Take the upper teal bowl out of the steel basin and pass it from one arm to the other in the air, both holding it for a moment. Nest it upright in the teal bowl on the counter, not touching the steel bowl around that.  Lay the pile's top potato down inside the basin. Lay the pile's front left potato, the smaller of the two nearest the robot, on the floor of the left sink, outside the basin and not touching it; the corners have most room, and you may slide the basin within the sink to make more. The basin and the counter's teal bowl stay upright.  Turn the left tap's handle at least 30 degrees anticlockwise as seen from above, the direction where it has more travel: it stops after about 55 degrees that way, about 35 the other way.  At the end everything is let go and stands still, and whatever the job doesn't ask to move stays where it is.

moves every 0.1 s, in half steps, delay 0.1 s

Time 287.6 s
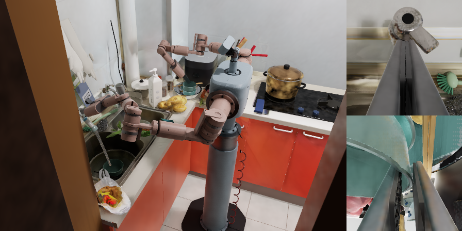C534 R526776773564577503491503600008e542706760 L363739616419550532537500593000e451681524

R500520500 L502494536
R500512500500500500514 L501496523
R500504500500500500512 L502500510
R500500500500500500505
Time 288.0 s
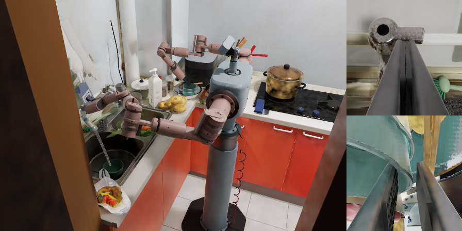C534 R526779773564577503491504599020e541708759 L363738621419549532537500593000e452681529

hold
hold
hold
hold
hold
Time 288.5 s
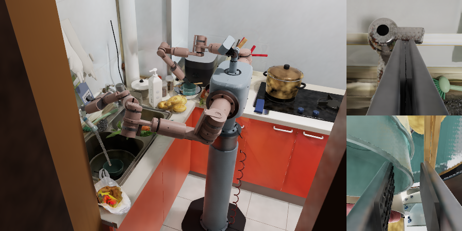C534 R526779773564577503491504599020e541708759 L363738621419549532537500593000e452681529

hold
hold
R494472496 L527486491
R489444494 L551470482
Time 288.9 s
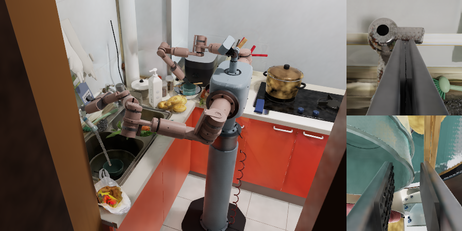C534 R526778772564577503491504600020e542708760 L365739621420550533538500593000e452680529

R478438472496490523540 L576466480500494489500
R472444451491480547540 L592470482499488477500
R475450443486474557538 L619480495500482457540
R473456438486474562522 L637490503500476442540
